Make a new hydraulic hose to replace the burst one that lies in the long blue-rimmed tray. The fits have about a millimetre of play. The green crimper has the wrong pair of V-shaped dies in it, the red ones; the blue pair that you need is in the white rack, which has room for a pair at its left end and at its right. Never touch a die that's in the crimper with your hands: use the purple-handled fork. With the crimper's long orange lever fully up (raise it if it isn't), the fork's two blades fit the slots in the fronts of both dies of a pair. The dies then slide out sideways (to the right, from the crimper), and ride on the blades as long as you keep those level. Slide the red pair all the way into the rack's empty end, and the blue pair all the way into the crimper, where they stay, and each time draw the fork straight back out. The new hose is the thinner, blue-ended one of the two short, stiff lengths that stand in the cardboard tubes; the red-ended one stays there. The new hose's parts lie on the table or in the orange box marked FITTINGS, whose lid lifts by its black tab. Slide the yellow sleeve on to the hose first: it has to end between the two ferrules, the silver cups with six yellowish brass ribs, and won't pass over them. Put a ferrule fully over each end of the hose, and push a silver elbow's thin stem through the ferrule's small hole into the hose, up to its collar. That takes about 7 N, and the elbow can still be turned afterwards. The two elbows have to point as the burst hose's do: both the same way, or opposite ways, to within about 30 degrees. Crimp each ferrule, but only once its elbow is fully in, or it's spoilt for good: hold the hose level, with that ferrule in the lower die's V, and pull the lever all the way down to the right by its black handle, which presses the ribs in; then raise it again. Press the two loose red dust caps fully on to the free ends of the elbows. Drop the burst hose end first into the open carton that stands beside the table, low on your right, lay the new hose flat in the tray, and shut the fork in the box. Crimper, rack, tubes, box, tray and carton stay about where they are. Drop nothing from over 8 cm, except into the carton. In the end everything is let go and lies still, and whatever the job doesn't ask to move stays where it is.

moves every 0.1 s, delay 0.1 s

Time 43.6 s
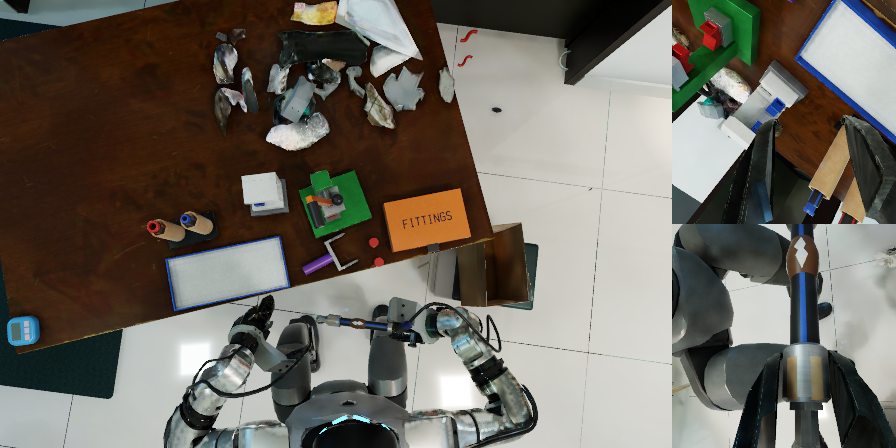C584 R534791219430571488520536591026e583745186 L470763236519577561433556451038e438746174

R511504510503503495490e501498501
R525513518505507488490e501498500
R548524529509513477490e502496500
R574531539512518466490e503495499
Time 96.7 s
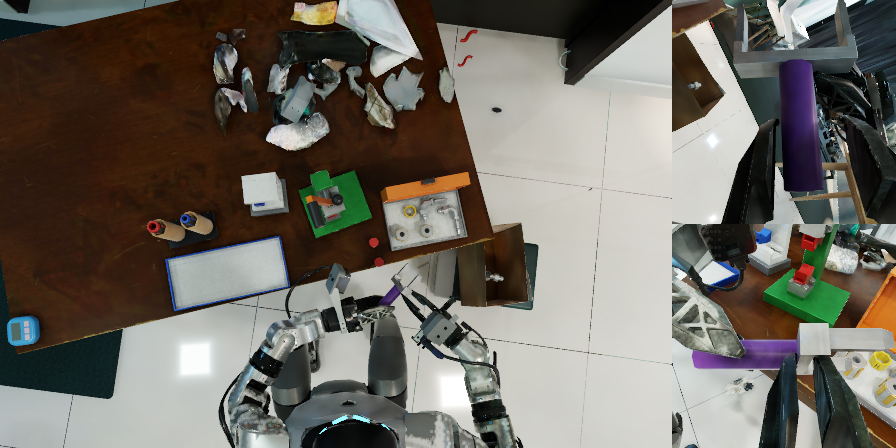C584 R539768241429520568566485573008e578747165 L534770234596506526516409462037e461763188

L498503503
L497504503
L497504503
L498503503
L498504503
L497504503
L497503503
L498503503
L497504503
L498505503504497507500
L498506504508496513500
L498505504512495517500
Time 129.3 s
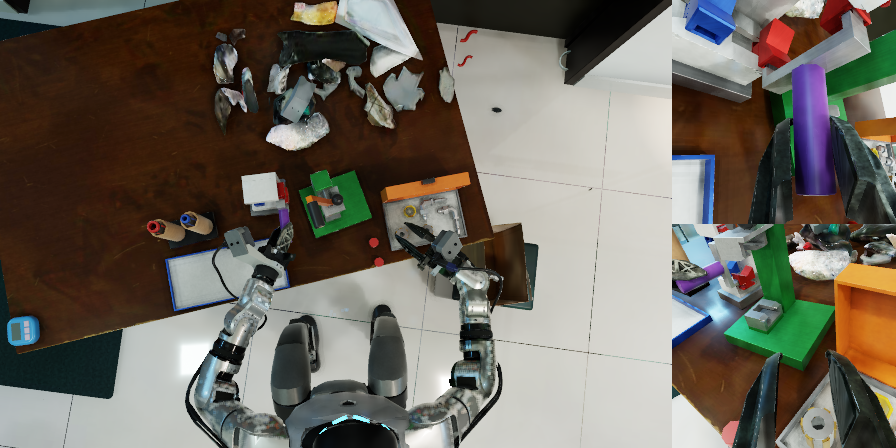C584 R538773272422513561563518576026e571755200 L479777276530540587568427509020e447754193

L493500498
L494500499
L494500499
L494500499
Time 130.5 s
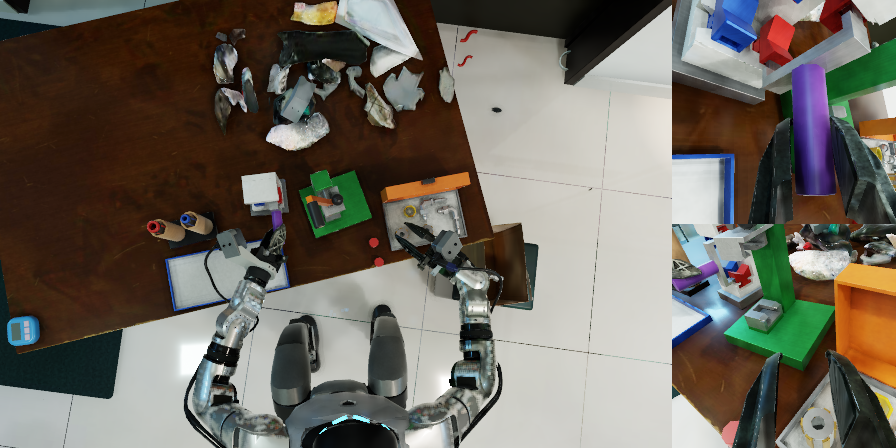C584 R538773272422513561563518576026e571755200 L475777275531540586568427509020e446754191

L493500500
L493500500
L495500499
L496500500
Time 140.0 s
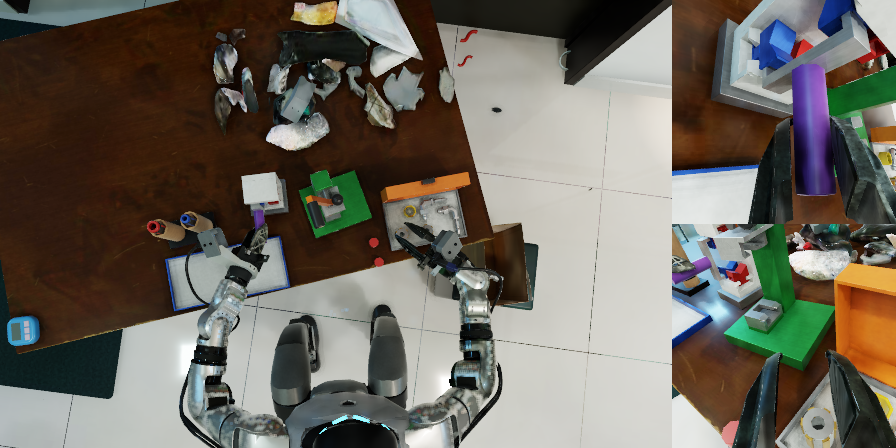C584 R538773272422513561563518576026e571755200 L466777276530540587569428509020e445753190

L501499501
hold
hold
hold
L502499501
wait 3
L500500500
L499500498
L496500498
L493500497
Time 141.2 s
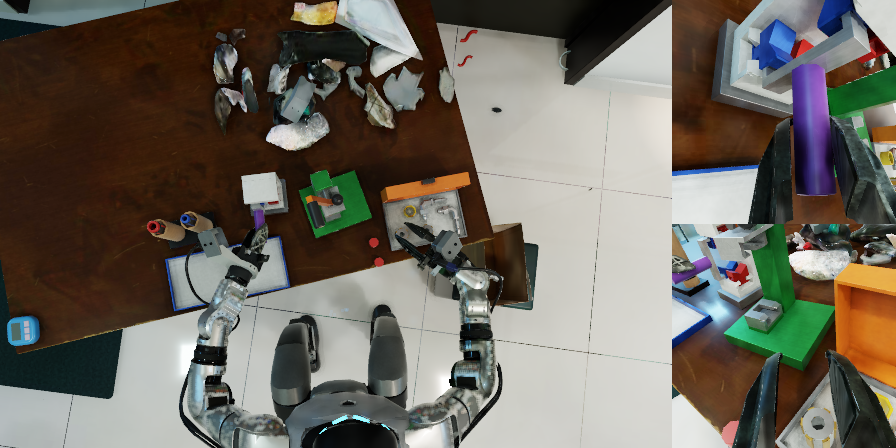C584 R538773272422513561563518576026e571755200 L466777276531540586570429508020e444752190

L491500498
L489500498
L490500499
L490500499500499500490
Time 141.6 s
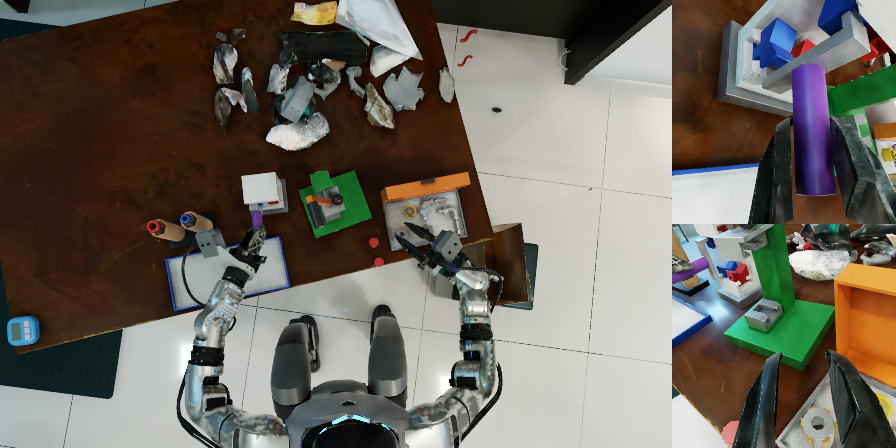C584 R538773272422513561563518576026e571755200 L464777275531540586570429508020e443752190

L490500499
L490500499
L491500499
L491500499
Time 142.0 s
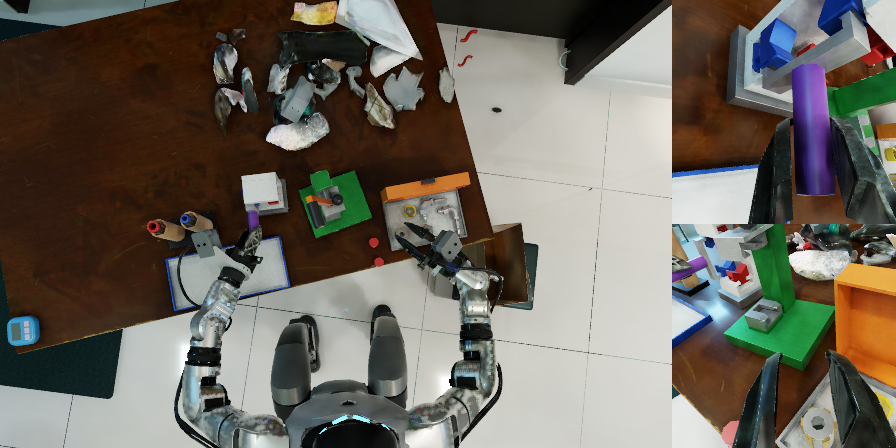C584 R538773272422513561563518576026e571755200 L463777275531540586571430507020e443751190

L490500499
L490500498
L491500498
L493500499
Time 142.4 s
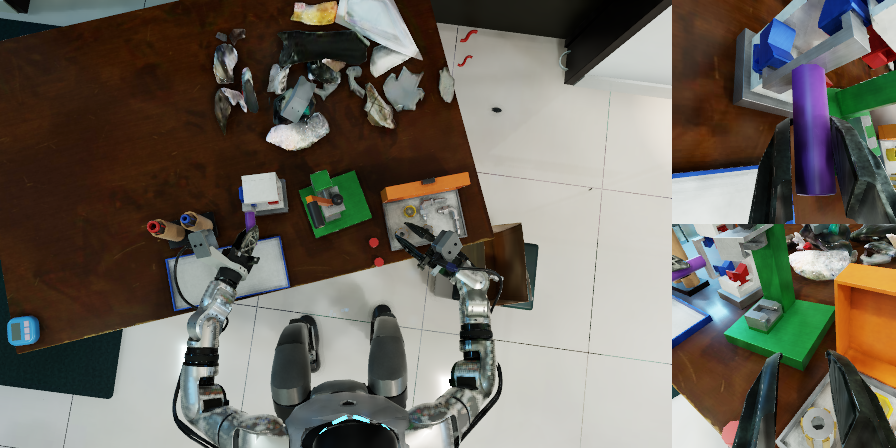C584 R538773272422513561563518576026e571755200 L461777275531540586571430507020e442750190

L493500499
L492500499
L492499499
L492499499
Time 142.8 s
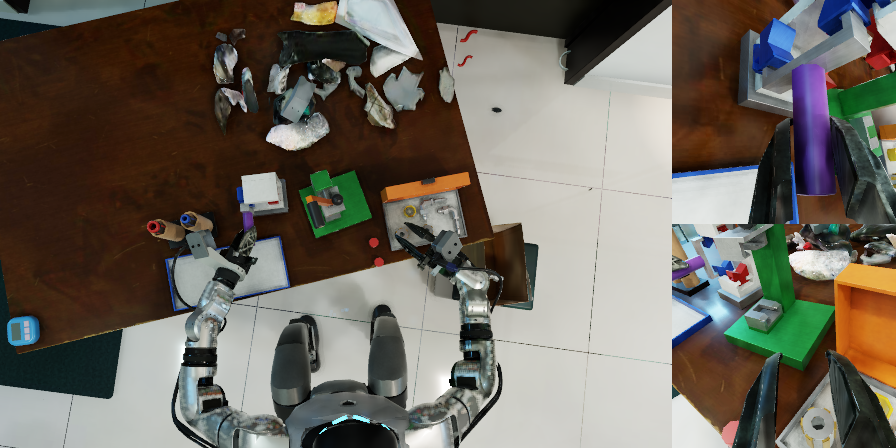C584 R538773272422513561563518576026e571755200 L460778274531541586571430508020e442750189

L492499499
L492499499
L492498499
L492498499
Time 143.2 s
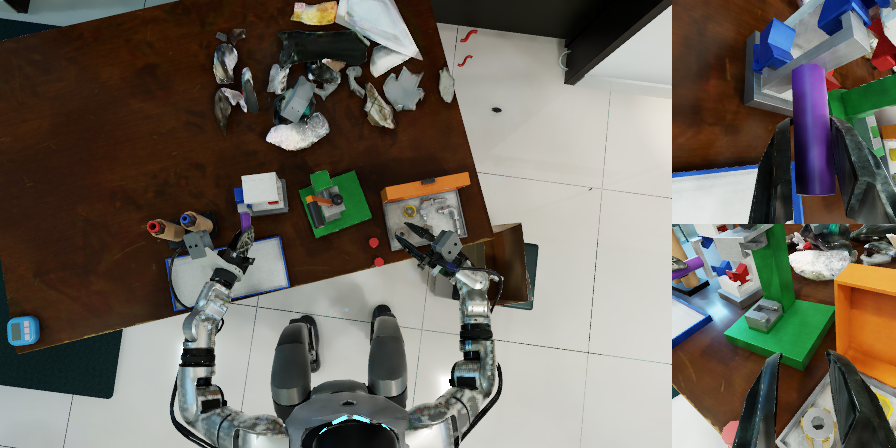C584 R538773272422513561563518576026e571755200 L459778274531541586571430508020e442750189

L493498500
L494497501e502503499
L495496501
L495496501
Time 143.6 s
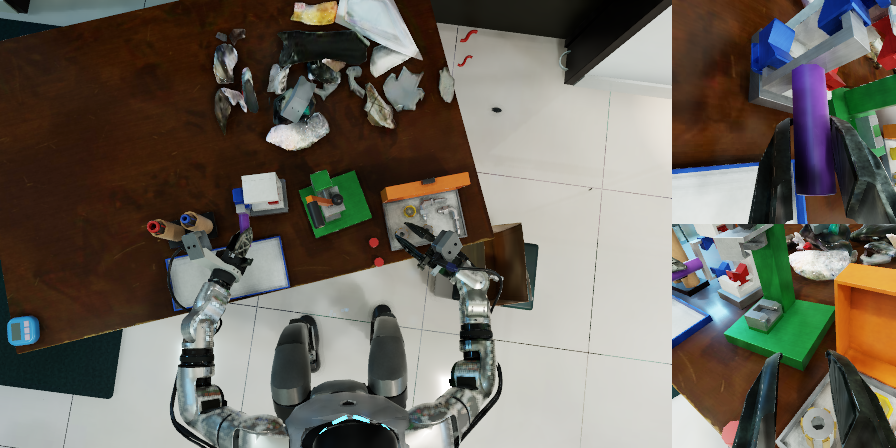C584 R538773272422513561563518576026e571755200 L458778274531541585570429509020e442750189

L495496501
L496496501
L497497500
L497497500
L497496501
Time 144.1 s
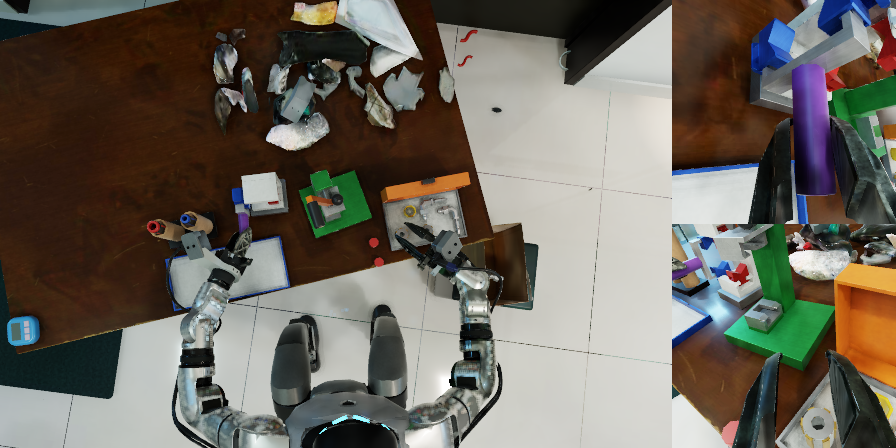C584 R538773272422513561563518576026e571755200 L457779274531542585570430509020e442750189

L497496502
L497496501
L497496501
L497495501
L497495502
L497495496
L497496489
L498495488
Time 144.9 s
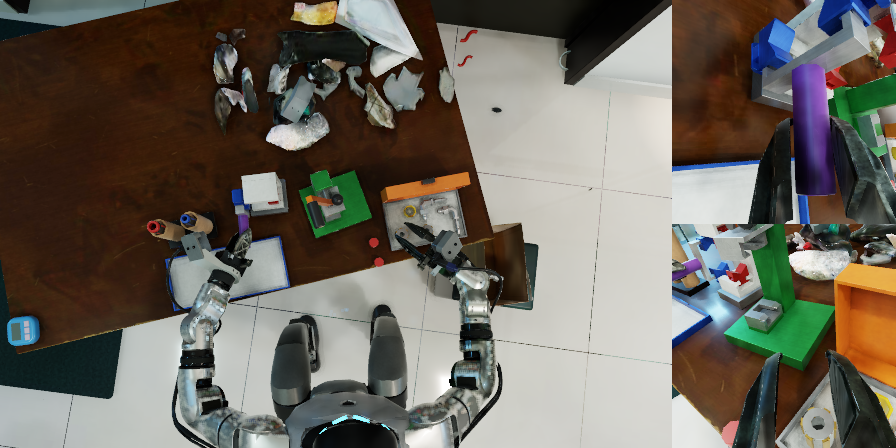C584 R538773272422513561563518576026e571755200 L457779272531542585571430509020e442750188

L499492490503499500490
L499491489503499500490
L499493486
L499493491503500499490
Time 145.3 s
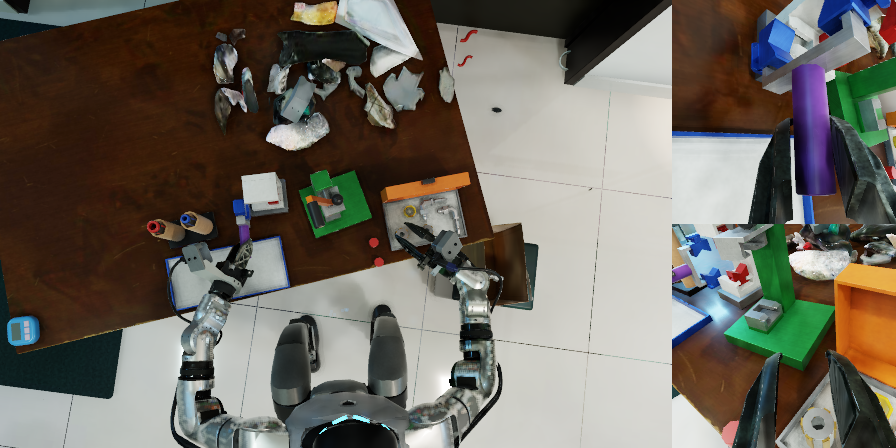C584 R538773272422513561563518576026e571755200 L458779266531543585571431509020e441751182

L499492492503499499490
L500493489503499499490
L501494486
L500494489
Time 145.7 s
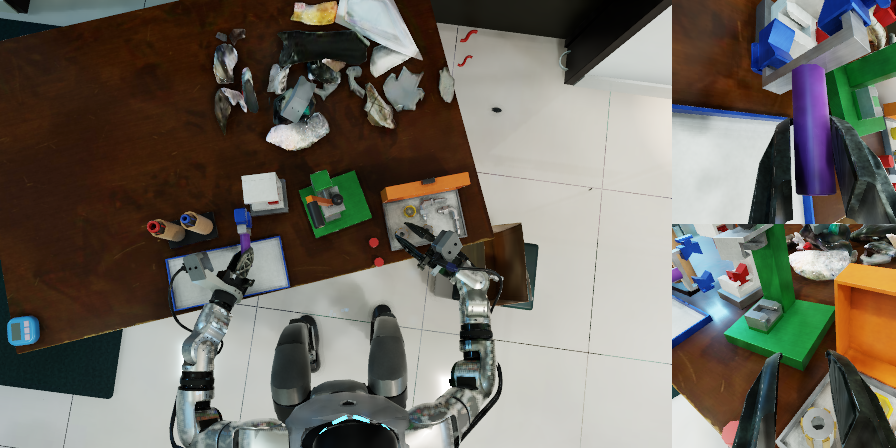C584 R538773272422513561563518576026e571755200 L459779262531542585571430509020e441751178

L505493495
L510494498
L513495498
L515498497
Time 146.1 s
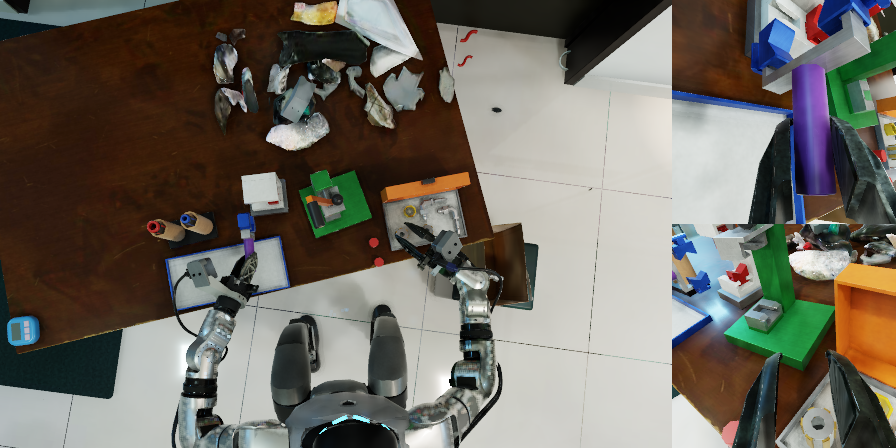C584 R538773272422513561563518576026e571755200 L462778260531541586570430508020e442751175

L510499498
L510498499
L511499500
L513498500
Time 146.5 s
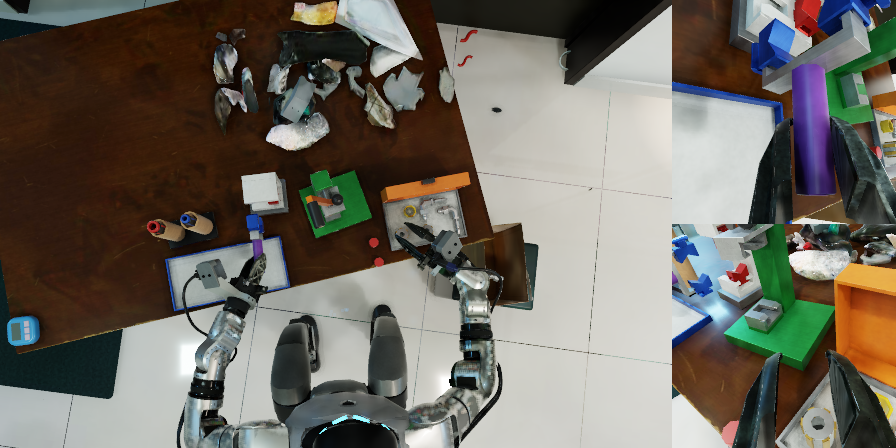C584 R538773272422513561563518576026e571755200 L467778260531541586571430508020e444753175

L512498500
L511497501
L511497501
L509497501
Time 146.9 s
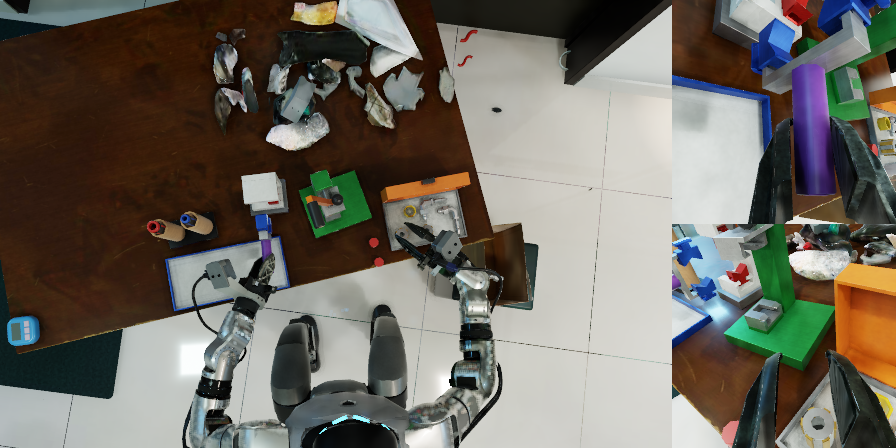C584 R538773272422513561563518576026e571755200 L470778260530541586571430509020e445754175

L508497500
L508497500501500499490
L508497501
L507497501
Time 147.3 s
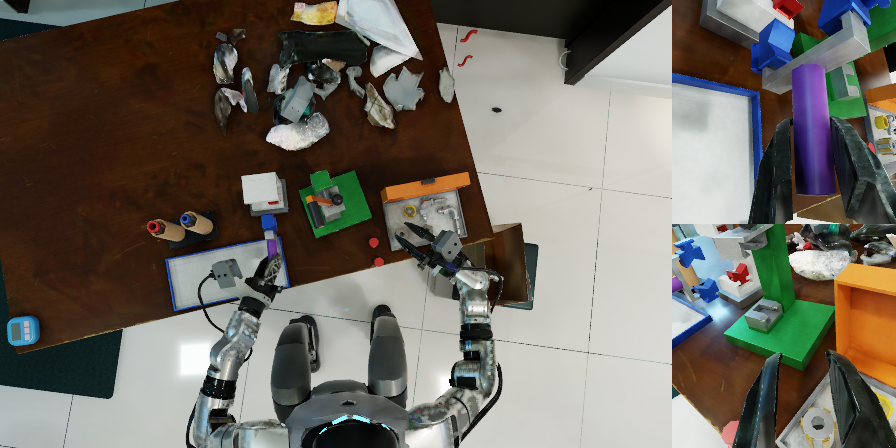C584 R538773272422513561563518576026e571755200 L474778260531541586571430509020e447756176

L506498501
L506498500
L506497500
L506497500
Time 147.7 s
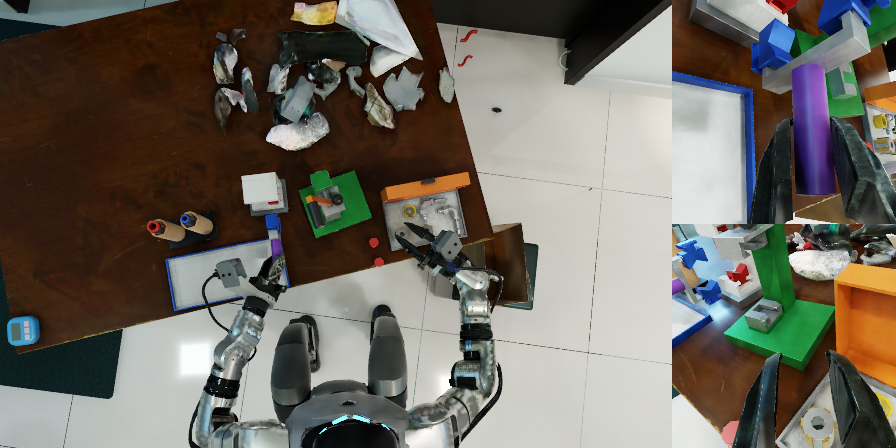C584 R538773272422513561563518576026e571755200 L475778260530542586571430509020e448756176

L505497501
L505497501
L505497500
L505497500
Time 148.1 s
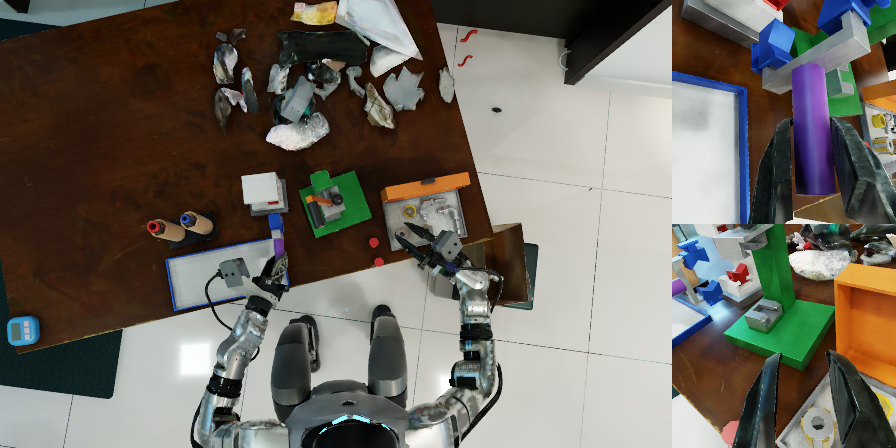C584 R538773272422513561563518576026e571755200 L477778261530542586571430509020e448757177

L505497500
L505498500
L505497500
L505497500
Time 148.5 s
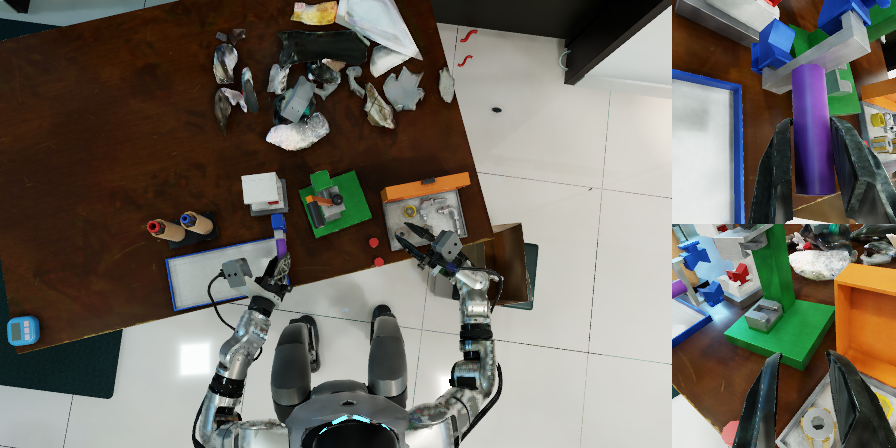C584 R538773272422513561563518576026e571755200 L478778260530542586571430509020e449757177

L505497500
L505497501
L503497501
L502497500
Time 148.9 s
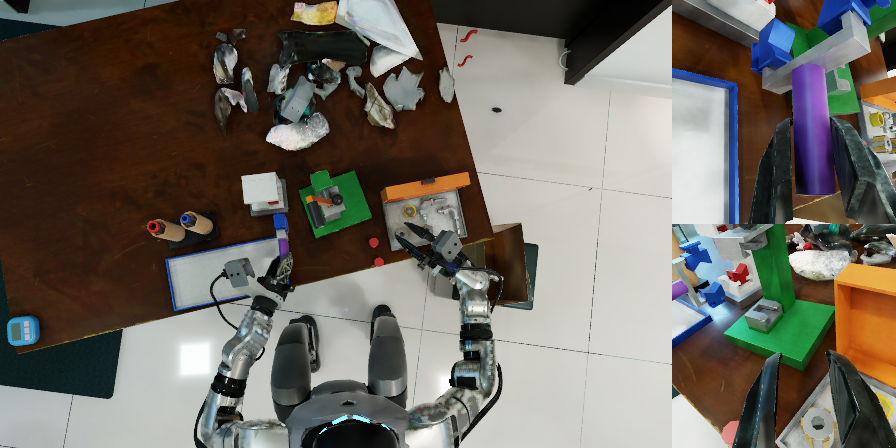C584 R538773272422513561563518576026e571755200 L479778261530542586571430509020e449758177

L502498500
L502498500
L501498499
L501498500
L501497500
L501498500
L501498500
L501498500
L501498499
L501498500
L501498499
L501498499
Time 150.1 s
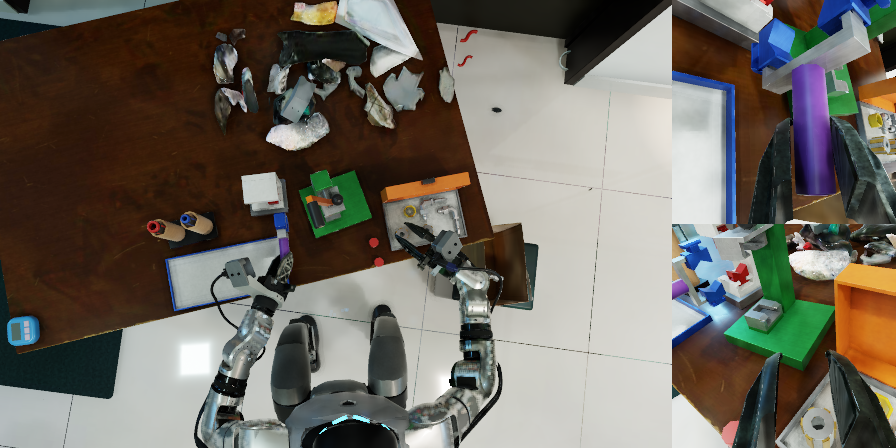C584 R538773272422513561563518576026e571755200 L479777261530541586571430508020e450758178

L502498500e500500500
L504499501e500500502
L508499504501498500490e501501505
L512499506501497500490e502502509
L515499507501496501490e503502512
L518500506501495501490e504502514
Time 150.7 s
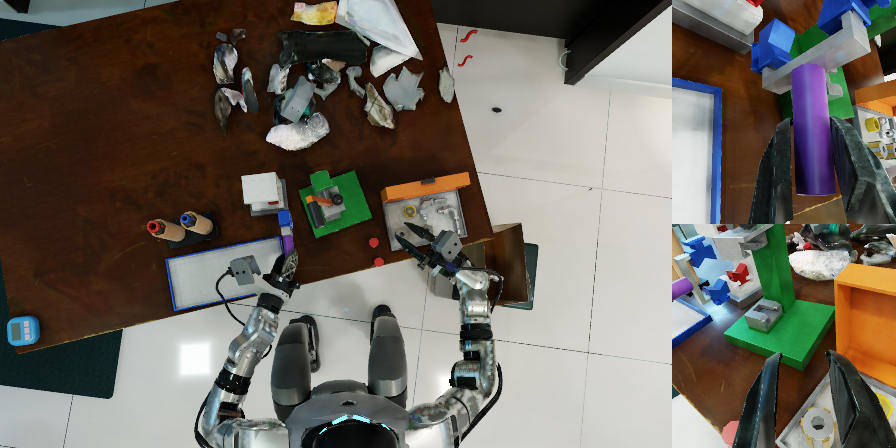C584 R538773272422513561563518576026e571755200 L483777263528540587571430509020e450758180

L521499505502494501490e504502516
L522499503502494501490e505501517
L523499500502494501490e506501518
L523499496501494500490e506500519
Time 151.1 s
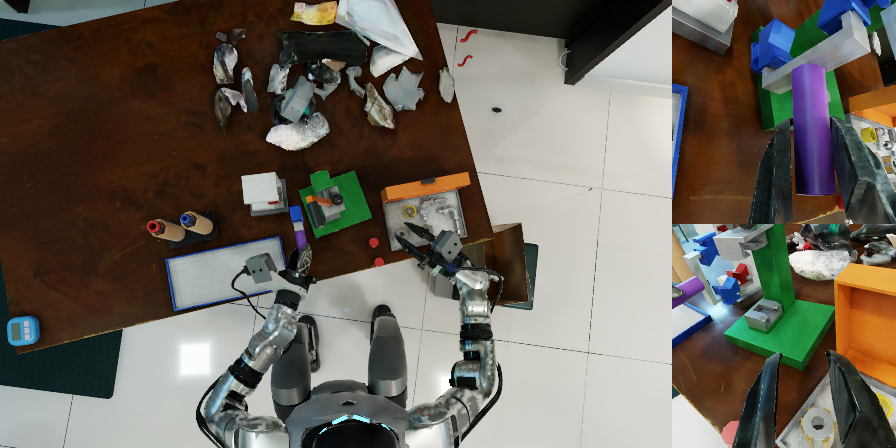C584 R538773272422513561563518576026e571755200 L489776265522539589572431512020e451758186

L522498493501494500490e506499519
L521499490501494499490e507499519
L519500487501494499490e507498518
L516501484500495499490e506497517
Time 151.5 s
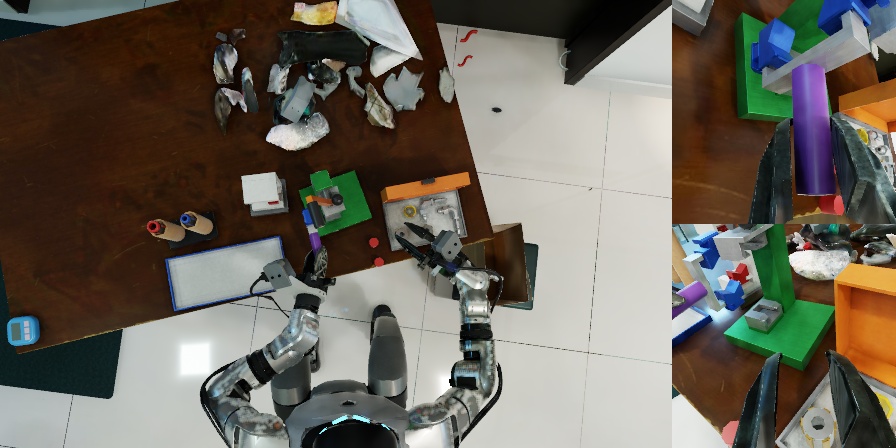C584 R538773272422513561563518576026e571755200 L497775263515538591571431517020e453758193

L513502483500496499490e505496516
L510504483499497498490e505496514
L508504484e504496513
L506505485499499498490e504497511
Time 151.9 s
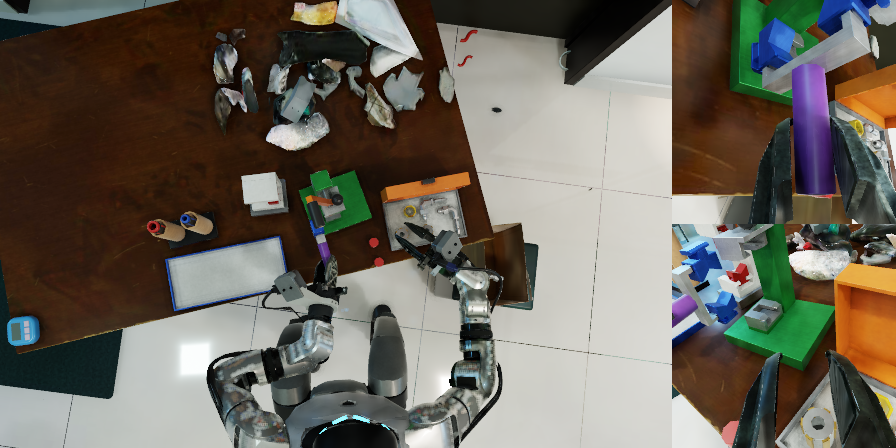C584 R538773272422513561563518576026e571755200 L501776258511540591569431521020e455757199

L504504487e503497509
L502503490500499499490e503498506
L502501493e502499504
L501499497e501500501
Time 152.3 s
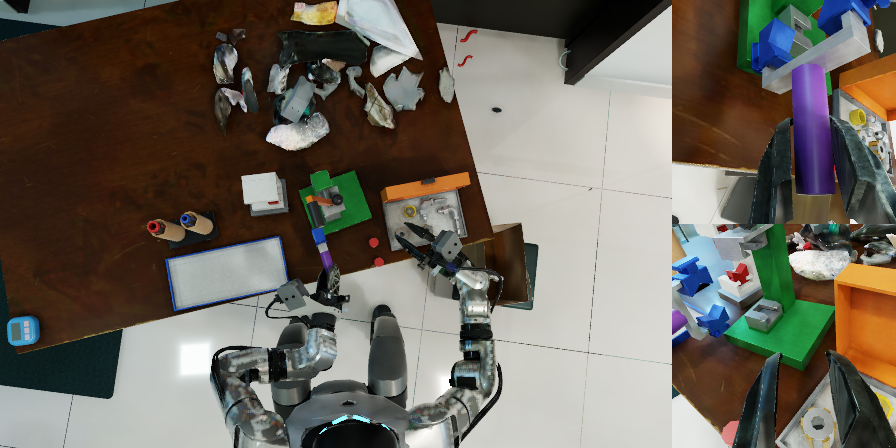C584 R538773272422513561563518576026e571755200 L502778254511541590568430524020e456755202

L501498499
L502497501
L502498500
L501498500
L501498501
L501498501
L501498500
L501498500
L501498500
L501498500
L502498500
L501498500
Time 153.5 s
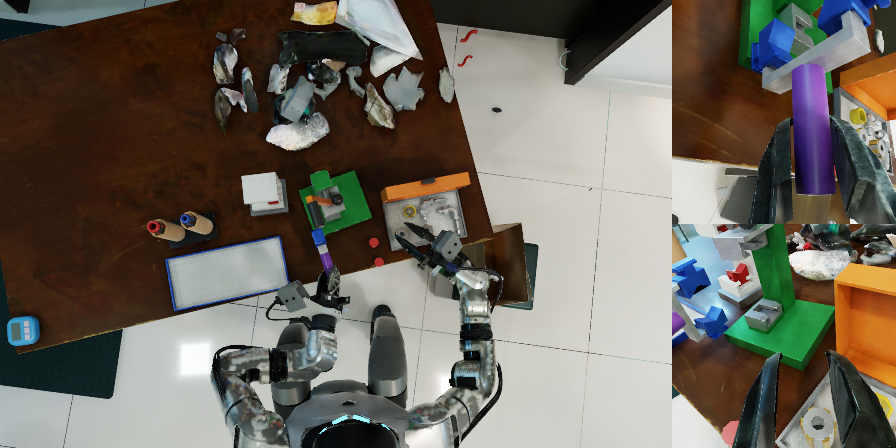C584 R538773272422513561563518576026e571755200 L502778253510541591567430524020e456755203

hold
hold
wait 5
L506500502
L512500504
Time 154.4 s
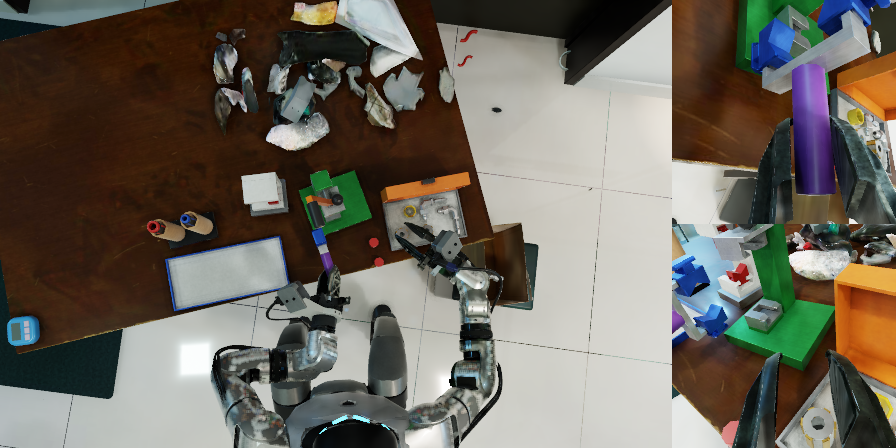C584 R538773272422513561563518576026e571755200 L503777254511540591568430523020e457756203

L514500507
L513500509
L511501508
L511501507
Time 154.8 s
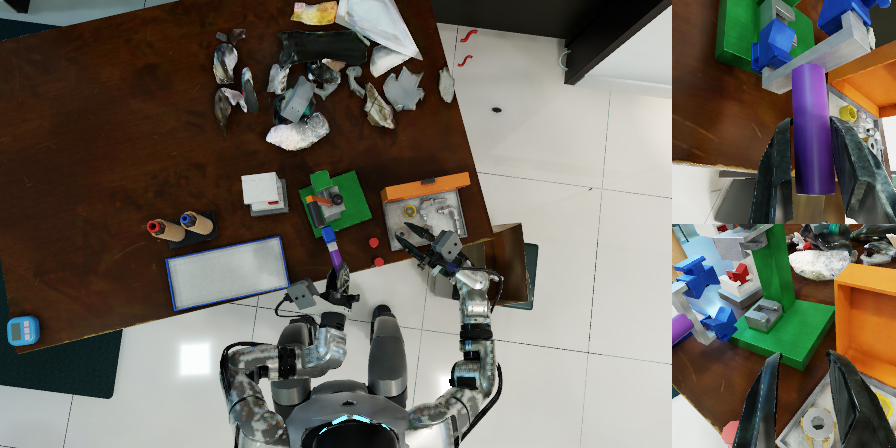C584 R538773272422513561563518576026e571755200 L508777255511539591568430522020e461757204

L512500508
L513500508
L513500508
L511501507
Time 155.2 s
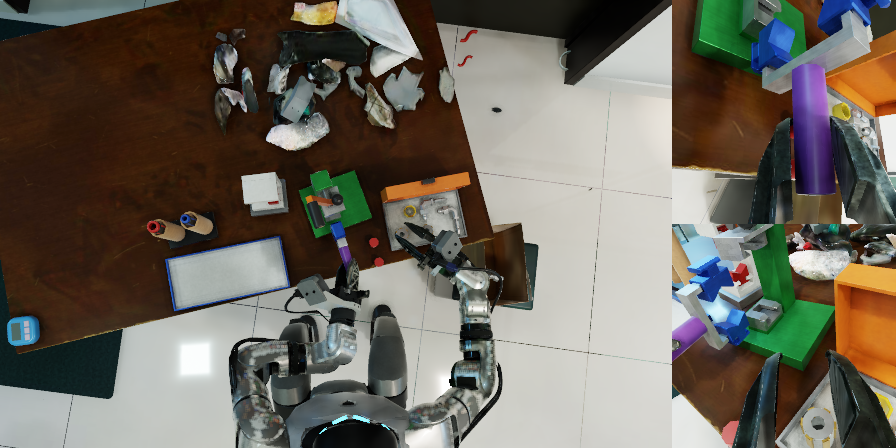C584 R538773272422513561563518576026e571755200 L513777257511540591568430522020e467757206

L511500508
L512500509
L514499510
L513500510
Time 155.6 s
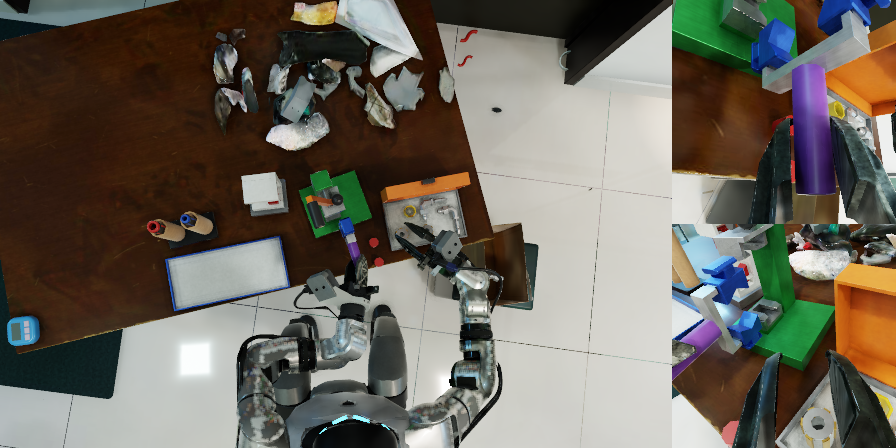C584 R538773272422513561563518576026e571755200 L517777259511540591568430523020e471757207

L509500508
L504500510
L501499512
L500499513
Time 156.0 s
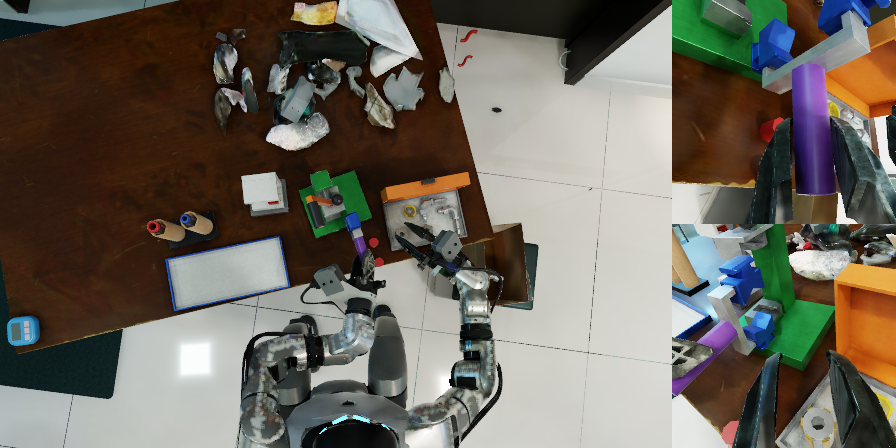C584 R538773272422513561563518576026e571755200 L520777263510540591568430523020e474757208

L500499510
L500499509
L499498509
L498498510
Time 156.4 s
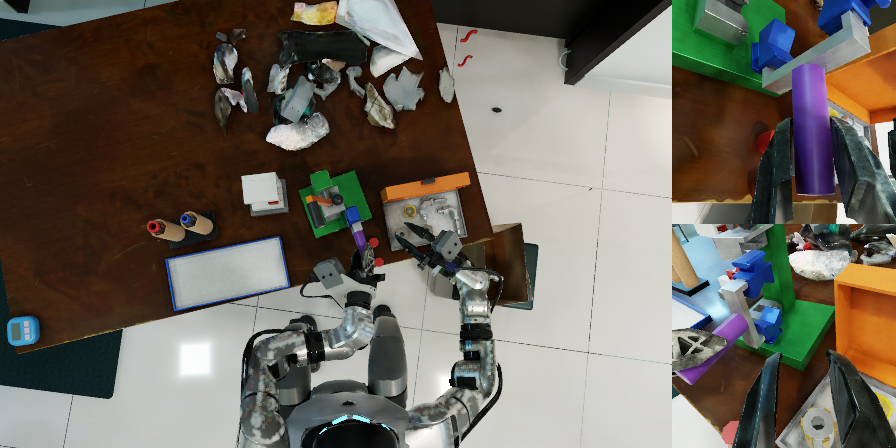C584 R538773272422513561563518576026e571755200 L520777266510540591568430523020e474756209

L497498509
L498498508
L498498508
L499498507
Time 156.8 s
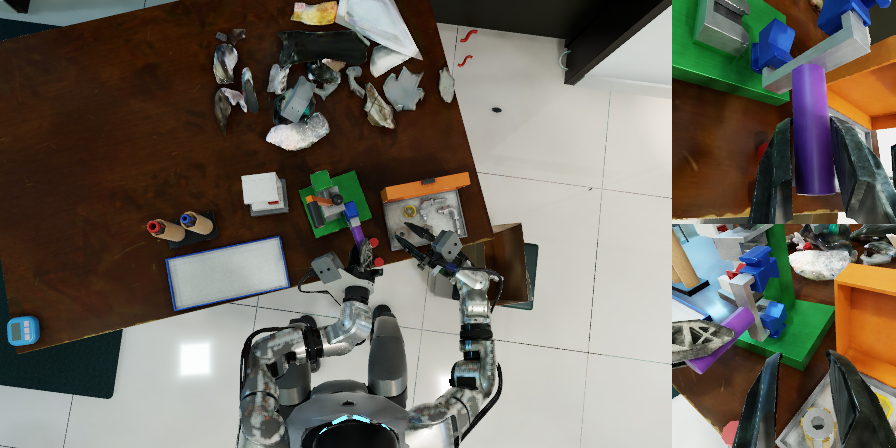C584 R538773272422513561563518576026e571755200 L519777268510540591568430523020e473755210

L498498507
L499498506
L499498506
L499498506
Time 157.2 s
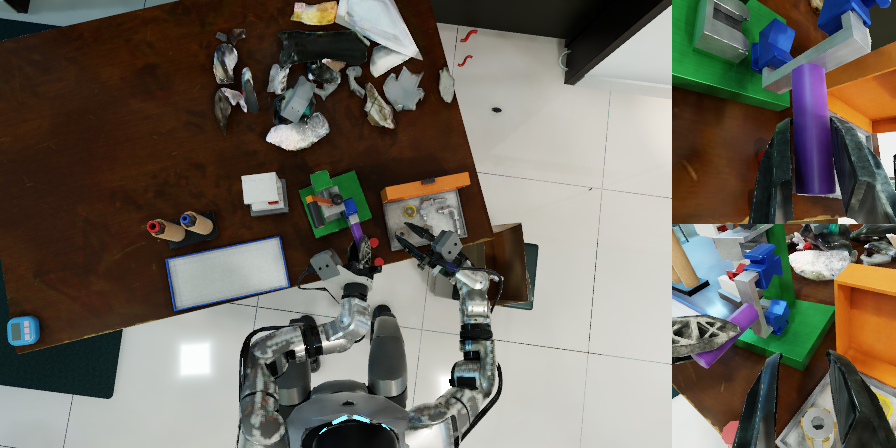C584 R538773272422513561563518576026e571755200 L518777269510541591568430523020e473755210

L499497506
L499497506
L499497506
L499498506
